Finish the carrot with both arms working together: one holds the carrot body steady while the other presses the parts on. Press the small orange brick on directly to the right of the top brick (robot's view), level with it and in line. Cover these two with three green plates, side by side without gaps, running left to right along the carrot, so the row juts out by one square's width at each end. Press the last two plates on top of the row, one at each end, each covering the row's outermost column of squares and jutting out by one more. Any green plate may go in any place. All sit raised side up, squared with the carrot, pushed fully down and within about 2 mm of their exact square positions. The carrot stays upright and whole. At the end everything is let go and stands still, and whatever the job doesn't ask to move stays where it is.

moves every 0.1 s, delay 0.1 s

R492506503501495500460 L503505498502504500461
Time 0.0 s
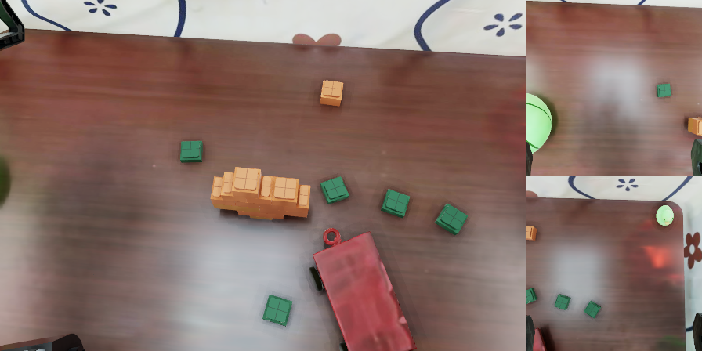C567 R575561304504587549600499495098 L436564311503589546600500494098

R485513507501489500460 L507509496504509499461
R477523512500483501481 L512513495506515499482
R473527515500479501500 L516512494509519499500
R476522513501481501500 L514508495508518499500
R476524514500480501500 L514509495507518498500
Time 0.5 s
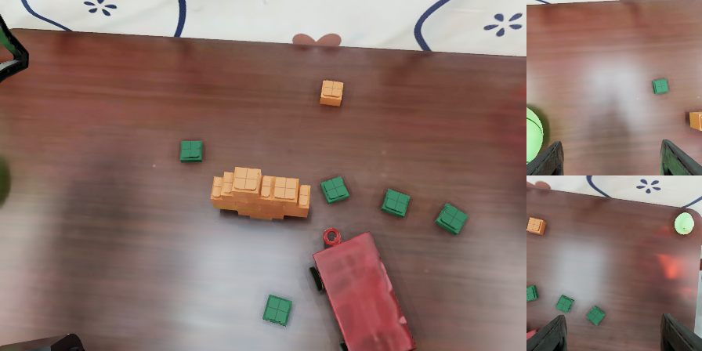C567 R569570310495587548599499512058 L440572309511587548598500478060

R475528516499480502500 L515510497508519498500
R475530516498480502500 L516510497508519498500
R473533516498479502500 L518511496508521497500
R471532517499477502500 L519512497509522497500
R475525512499480502500 L516509497508519497500
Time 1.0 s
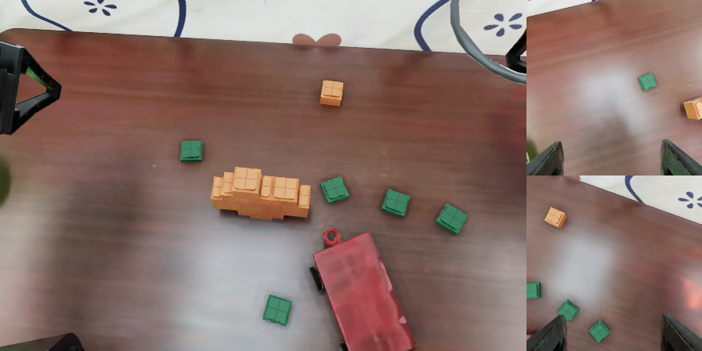C567 R560582318483588544594500535058 L445581308524584549591499458060

R474526512499479502500 L517509497509520497500
R472527514501477502500 L518509497510522496500
R475524512501480502500 L516507497509519496500
R474527511499479502500 L517509498508520495500
R472527513500478502500 L518511498509521495500
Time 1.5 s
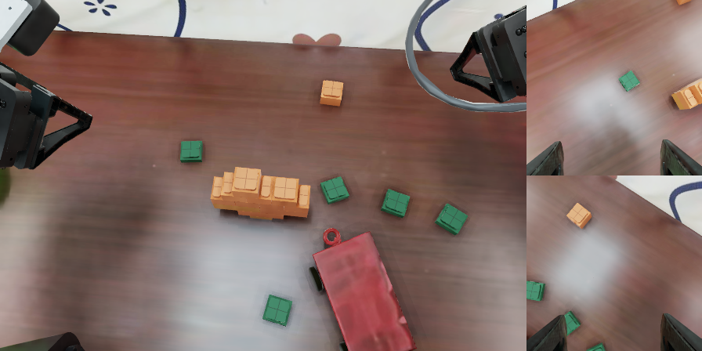C567 R552592324473588539583501555058 L450588306538580546580497440060

R475524511500480502500 L516508498508519495500
R473524513501479502500 L517512498507520494500
R471522518503477502500 L519516500507522493500
R475518515503481502500 L515515500505518494500
R475518516503480503500 L516512499507519493500
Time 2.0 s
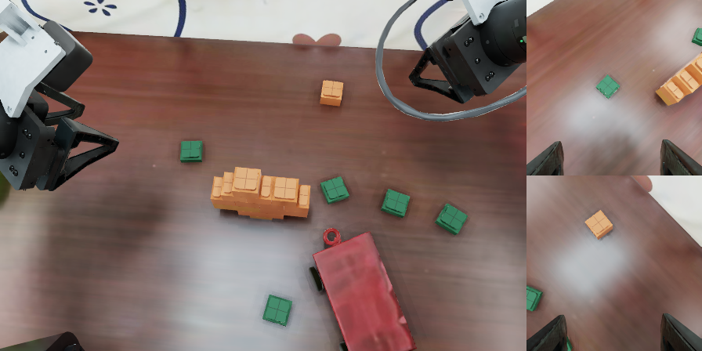C567 R543603330465588531569501573058 L455597305552577538564494424060

R473516519504478503500 L518510499509521492500
R475513517504480503500 L516508499508518493500
R473514519504479503500 L518509498508519492500
R472514522506478503500 L520510497509521492500
R474512521505480503500 L519509497508519492500
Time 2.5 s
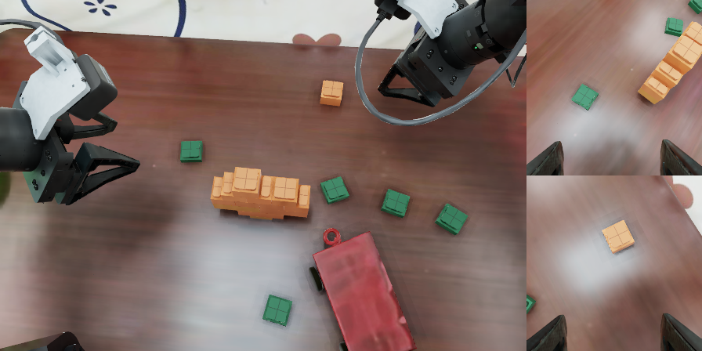C567 R535613336458588522550503586058 L460604303564572528547492412060

R473517517503479503500 L519510497508520492500
R472518518503478503500 L522510496509522491500
R475515515503481503500 L520508497508519491500
R474518514502479504500 L519509496507520490500
R474517517503479504500 L519508496507520490500
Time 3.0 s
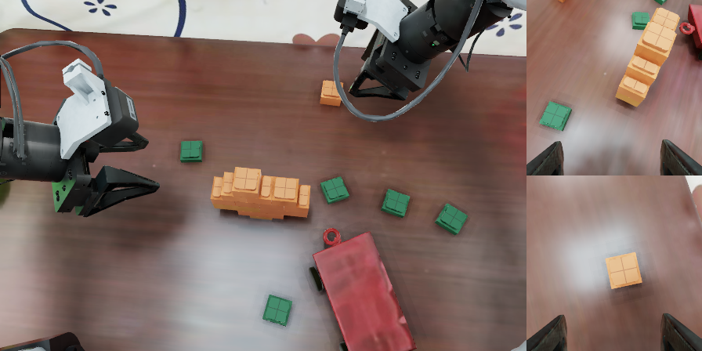C567 R528621341454588512532504595058 L465610301573567516528492404060

R475515517504481504500 L518507497507518491500
R484512509503487503500 L519505501509519490500
R493507505503493503500 L519505504510521489500
R496501505504496503500 L515502505509517491500
R496499504503498503500 L513498508511515492500
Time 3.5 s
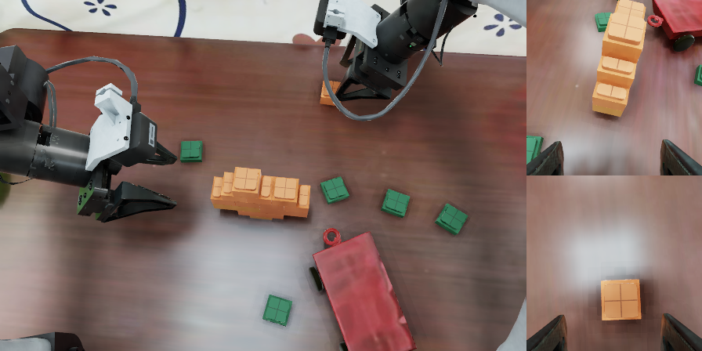C567 R524627344452587507519502598058 L470618298580560497504490401060

R496500502501498503500 L512496509510512492500
R496500500500498503500 L512498508508512492500
R496500500501498503500 L511498507507510492500
R496500501501498503500 L510497508508509493500
R496500500 L508495508507506493500
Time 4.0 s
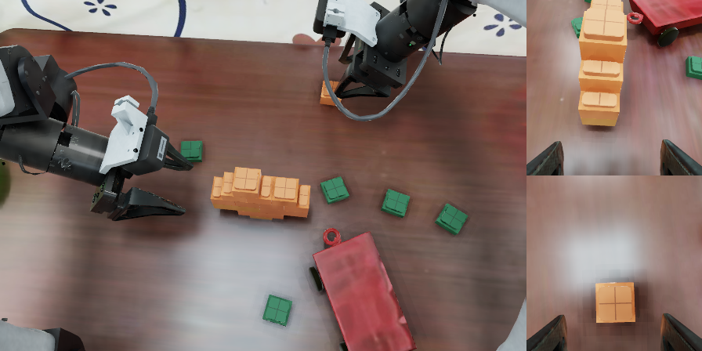C567 R523627345451587508517501598058 L473621297582556487489494401060

R497501499 L508495508506503495500
R499502500 L509495507506501496500
R500502500 L510497506505500496500
R500502499 L508496504503499496500
R500502499 L506494502501499496500
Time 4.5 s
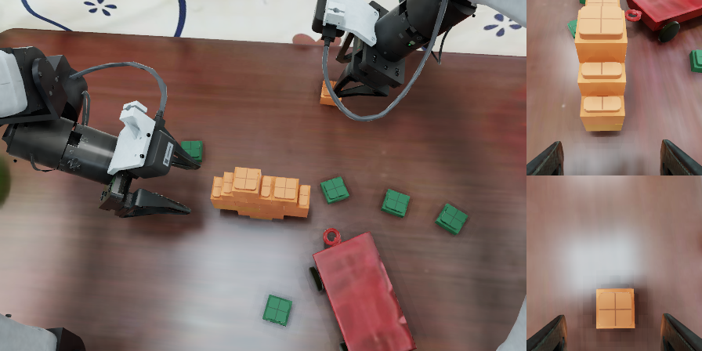C567 R522627345449586508516501599058 L474622298582556487486498401060

L505493503501499496500
L505492503502499496500
L505492503502499496500
L505492503502499496500
L505493503502499497500
